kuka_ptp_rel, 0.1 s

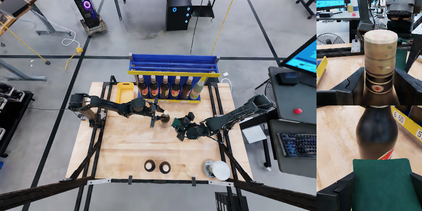R joints 24 78 46 -16 40 37, -26 -104 150, 40 71 -58, 88 -48 2, 51. L joints 7 97 48 38 13 3, 12 -34 199, -12 -98 -17, -99 12 0, 28. Camera -252 7 929, 41 1 -91, 2 -100 0

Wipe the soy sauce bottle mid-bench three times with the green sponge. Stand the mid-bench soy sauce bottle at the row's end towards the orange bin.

R: PTP_REL {A1 -1.50, A2 0.98, A3 0.63, A4 1.28, A5 -0.98, A6 -1.43}
R: GRIP(10.7)
L: PTP_REL {A1 0.04, A2 -0.10, A3 -0.06, A4 -0.04, A5 0.04, A6 0.01}
L: GRIP(0.0)
